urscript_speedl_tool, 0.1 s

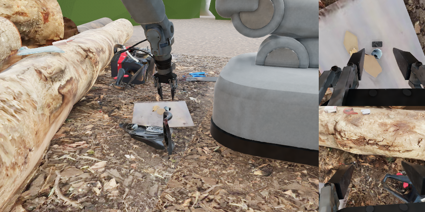R -119 62 1398, -74 64 -20, -27 -1 96, 79. L 34 368 1125, 11 95 28, 93 0 -36, 46. Camera 444, 0 34 94, 100 0 0

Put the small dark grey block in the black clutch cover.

speedl(in_tool([0.000, 0.000, 0.000, 0.00, 0.00, 0.00]), a=5) # right
rq_move(57) # right
speedl(in_tool([0.002, -0.008, 0.073, 0.03, -0.19, 0.08]), a=5) # left
rq_move(172) # left
